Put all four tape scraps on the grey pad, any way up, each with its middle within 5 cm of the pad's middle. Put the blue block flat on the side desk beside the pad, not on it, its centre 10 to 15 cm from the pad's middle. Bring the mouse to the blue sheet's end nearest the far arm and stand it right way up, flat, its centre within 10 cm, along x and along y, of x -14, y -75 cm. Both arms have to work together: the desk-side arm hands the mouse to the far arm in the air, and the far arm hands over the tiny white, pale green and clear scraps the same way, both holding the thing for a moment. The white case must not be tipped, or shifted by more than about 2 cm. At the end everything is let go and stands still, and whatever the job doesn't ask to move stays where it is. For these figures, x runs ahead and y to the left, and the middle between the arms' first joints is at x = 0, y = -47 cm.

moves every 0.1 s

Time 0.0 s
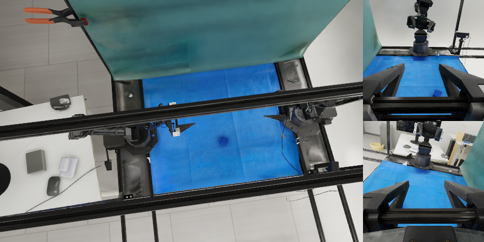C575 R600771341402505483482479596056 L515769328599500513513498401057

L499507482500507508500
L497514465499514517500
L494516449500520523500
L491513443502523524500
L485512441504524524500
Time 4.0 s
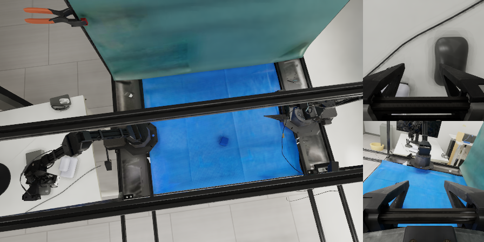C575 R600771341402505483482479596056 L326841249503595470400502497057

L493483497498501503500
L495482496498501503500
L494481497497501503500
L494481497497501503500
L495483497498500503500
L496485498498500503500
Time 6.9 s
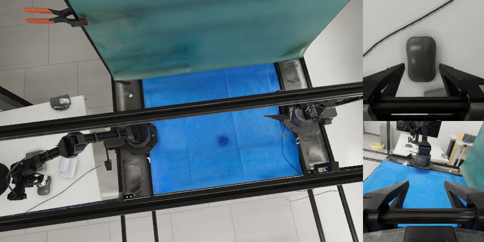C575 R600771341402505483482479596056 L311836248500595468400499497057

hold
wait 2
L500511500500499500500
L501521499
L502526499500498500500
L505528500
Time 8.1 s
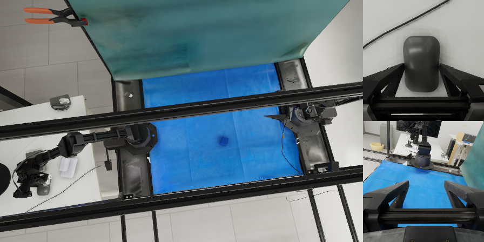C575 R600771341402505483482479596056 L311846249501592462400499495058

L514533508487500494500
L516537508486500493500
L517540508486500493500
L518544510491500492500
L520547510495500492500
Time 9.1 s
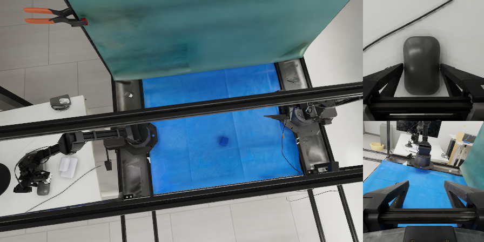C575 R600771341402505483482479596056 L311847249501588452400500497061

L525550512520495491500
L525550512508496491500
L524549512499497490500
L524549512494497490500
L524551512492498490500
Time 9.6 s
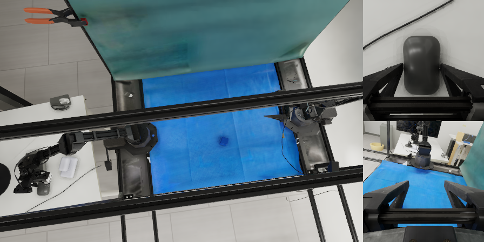C575 R600771341402505483482479596056 L311847249502587451400500496061

L524550511497498491500
L525550511503498491500
L519539509504499493500
L513528506503499495500
L509517503502499497500
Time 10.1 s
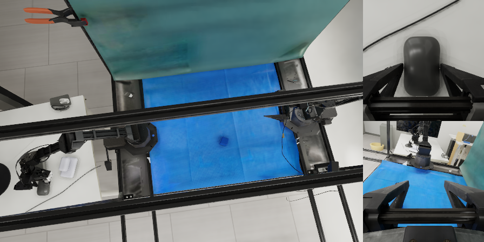C575 R600771341402505483482479596056 L311847249502584446400499496061

L504506500501499499500
L505507500
L506509501
L506509501
L506510501
L506510501
L505509501
L506510501
L506509500
L506510501
L505508501
L505509501
L505509501501499499490
L506509501
L505509501
L506509501
L505509501
L503491501
L501473500500500500490
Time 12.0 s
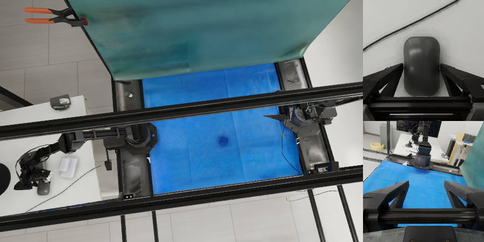C575 R600771341402505483482479596056 L312847249503585447400501496061

L510449503
L518425504
L538421509
L556432513
L569447513500501500490
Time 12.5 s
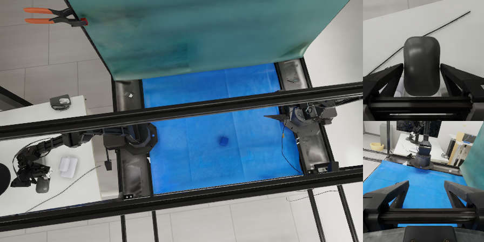C575 R600771341402505483482479596056 L325822253502585447400500496061

L574455512501503500490
L579464508503508500490
L582469504504511499490
L585476502504515500490
L585481504504517500490
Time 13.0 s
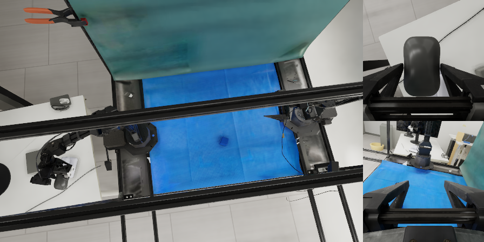C575 R600771341402505483482479596056 L358805258492587451401500515061

L584484507503519501490
L584487508502520501490
L569493508501516501490
L554498506500510501490
L543501507500508501490
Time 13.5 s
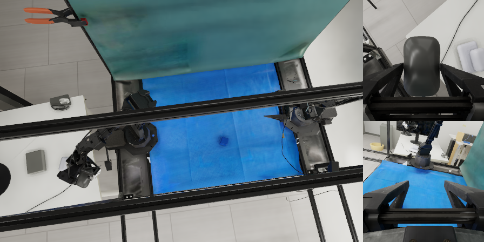C575 R600771341402505483482479596056 L388797261477586454409498542061

L541502506500508501490
L556499501499504500490
L570496497498500500490
L577496486499484501490
L577500478502470502490
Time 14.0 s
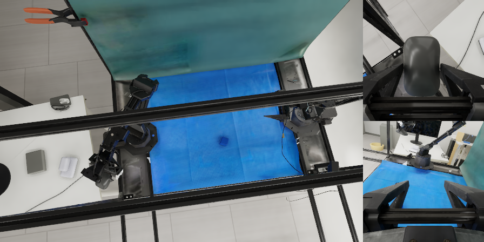C575 R600771341402505483482479596056 L416791258478582448408500540061

L576502480504465501490
L577502483504465500490
L579500491503464501490
L580498497502464501490
L580500506502464501490
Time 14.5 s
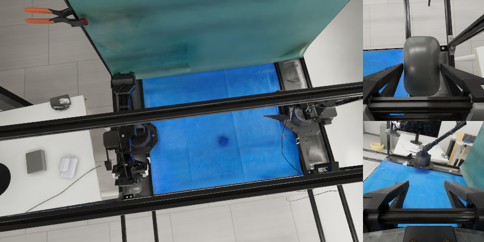C575 R600771341402505483482479596056 L448790255504583445400499491061

L579500513501464501490
R494509499488500498500 L577502523502464501490
R489517499477501497500 L576502530502464501490
R486525499471501495500 L574505536502464502490
R485527498470501495500 L574507539501464502490
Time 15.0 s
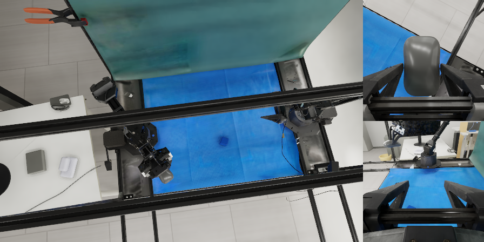C575 R596776341402504482483508598056 L484788268535583457423500436061

R485527498470500495500 L574511538500466502490
R486527498470500495500 L575515536500469502490
R486527499470501495500 L575518537500472502490
R486526499470501495500 L574520538500473502490
R486525499470501496500 L571521543500475501490
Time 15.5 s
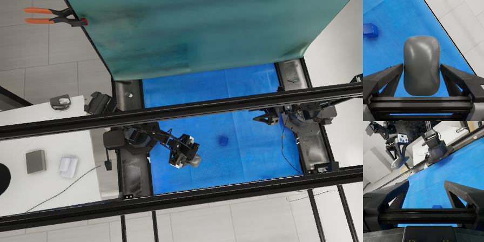C575 R589788340402503482487556582056 L516794286550584477459500409061

R487525499470501496500 L569522547500476501490
R488525499470501496500 L564522555499477501490
R488524499470501496500 L559522560499477501490
R487521499470501497500 L552522566499477500490
R485520498470500497500 L546523569499478500490
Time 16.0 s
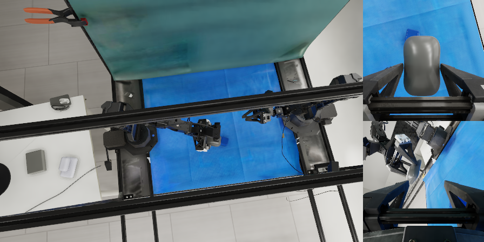C575 R583801340402504482496590544056 L541802312554584495492500400061

R484518498470500498500 L537522565499481500490
R484517499470501499500 L531521560499483500490
R486515499474501499500 L522517545499487500490
R487513499477501499500 L516514534499491500490
R492505499487500500500 L510508519499495500490
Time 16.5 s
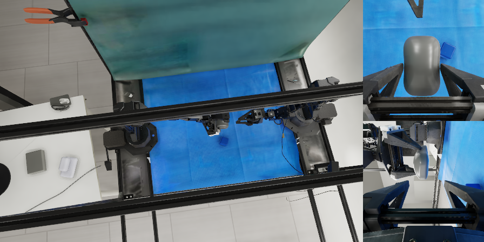C575 R577811339402503483503600502056 L551808333554584506512499401061

R496498501496500501500 L505506509499497500490
R499495500 L503504503
R500494501 L502504502
R500494501 L503504501
R500495500 L502504502
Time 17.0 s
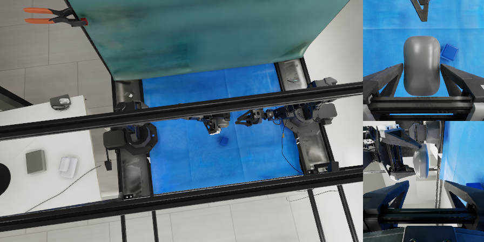C575 R576812339402503483503600500056 L551809334554584506513499401061

R500495500 L502502502
R500495501 L502500501
R500496501
R500498501
hold
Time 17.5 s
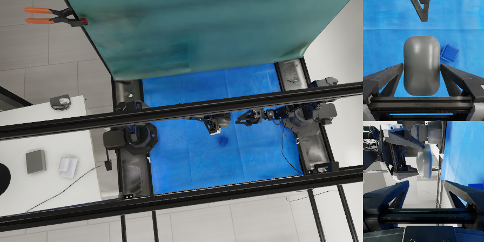C575 R576811339402502483502600500056 L552810334554584506513499401061

hold
hold
R488496499
R475491499
R463491497
R457493496
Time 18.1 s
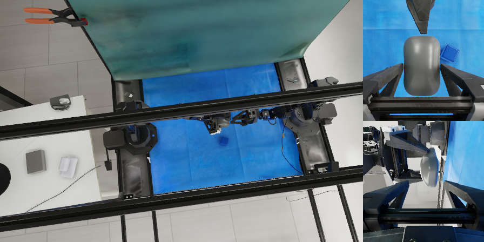C575 R567808338402501483501600500056 L552809334554584506514499401061

R457498494
R460502494
R468502496
R475501497
R486502497
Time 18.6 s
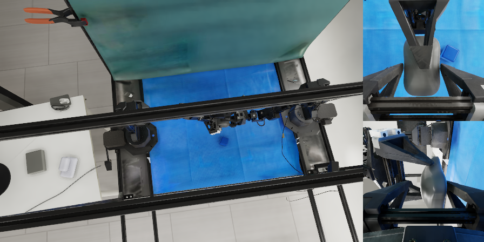C575 R553808336402502483502600501056 L552809334554584506514499401061

R493501499
R497501500
R498501499
R498500500
hold
hold
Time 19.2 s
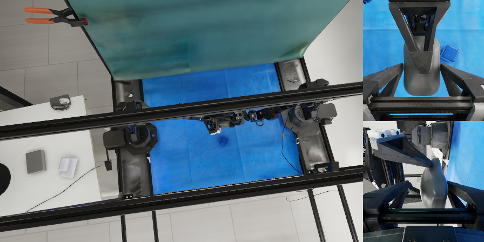C575 R552808336402502483502600501056 L552809334554584506514499401061

hold
hold
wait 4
R500501499500500500460
R500501500499501500460
R500497499499500501460
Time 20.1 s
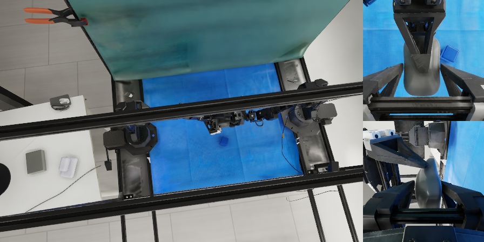C575 R552810336402503483503600501036 L552809334554584506514499401061

R500495500499500502464
R500494499500500502464
R500495499500500502464
R500495499
R500495500 L499502499
R500496500 L499502500
R500495500 L499502500
R500495499
R500496499 L499503500
R500496499
R500496500
R500495500 L499502500
R500495500 L499502500500500501506
R500496500 L499502499
R500496499 L499503500
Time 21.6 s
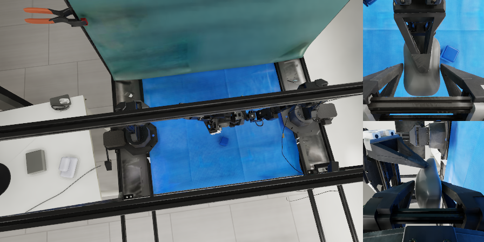C575 R552809336402503483503600500036 L552809334554584506514499401061

R500496500 L500502500
R500497500 L499503499
R500496500 L492488499
R500497500 L485472497
L483467491501504503500
R503507500 L482469485501508505500
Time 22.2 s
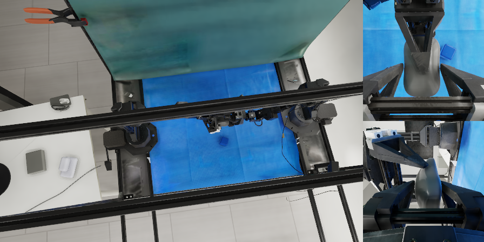C575 R550804336402496483496600499036 L549802334552585506513499401060

R523517503501500494490 L486481486500507505500
R540516505501500495490 L493489489500504501500
R558508495501497495490 L498495494500502500514
R568504486501494493490 L499496495
R500500500500500500490 L500500500500500500500
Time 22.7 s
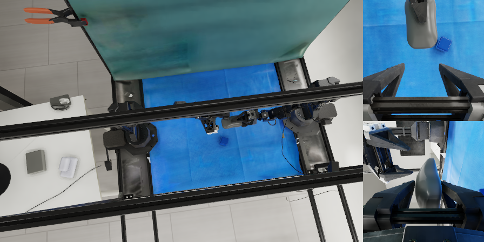C575 R568808335402503480503600500036 L546799332550587504509499400057

R500500500500500500490
R500502505
R508503500
R505503499
R504503498
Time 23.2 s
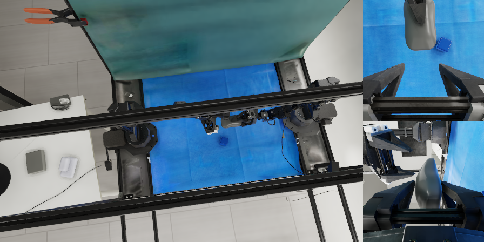C575 R567807336402502482502600500036 L546799332550587504509499400057

R503503498
R503504498
R502503498
R501502499
R501502499
